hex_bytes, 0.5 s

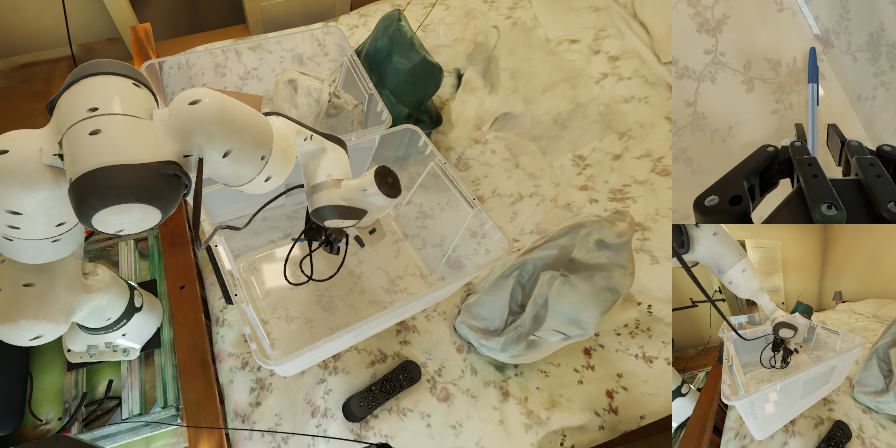R -32 946 448, -38 92 8, 6 -6 100, 26. Camera 908, 0 89 46, 100 0 0

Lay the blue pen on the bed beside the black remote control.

7FD7F980E800800800B56
